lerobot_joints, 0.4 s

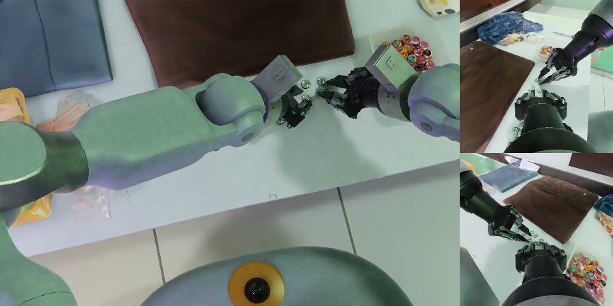R joints -13 27 -56 100 67 -29 2, 501 -200 11, 44 37 -82, 64 -77 0, 25. L joints -15 -76 87 -83 -90 24 -9, 493 -159 12, 24 -52 -82, -91 -42 -1, 24. Camera 96 66 1229, 26 -6 -96, -22 -97 0
{"right_j1.pos": -12.6, "right_j2.pos": 27.3, "right_j3.pos": -55.8, "right_j4.pos": 99.5, "right_j5.pos": 66.9, "right_j6.pos": -29.3, "right_j7.pos": 1.8, "right_grip.pos": 24, "left_j1.pos": -14.6, "left_j2.pos": -75.8, "left_j3.pos": 86.5, "left_j4.pos": -83.4, "left_j5.pos": -89.6, "left_j6.pos": 24.3, "left_j7.pos": -8.8, "left_grip.pos": 23}

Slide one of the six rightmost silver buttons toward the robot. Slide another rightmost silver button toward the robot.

{"right_j1.pos": -12.4, "right_j2.pos": 27.1, "right_j3.pos": -55.8, "right_j4.pos": 99.7, "right_j5.pos": 67.1, "right_j6.pos": -29.5, "right_j7.pos": 1.3, "right_grip.pos": 6, "left_j1.pos": -14.8, "left_j2.pos": -75.5, "left_j3.pos": 86.4, "left_j4.pos": -83.9, "left_j5.pos": -89.6, "left_j6.pos": 24.3, "left_j7.pos": -8.8, "left_grip.pos": 7}
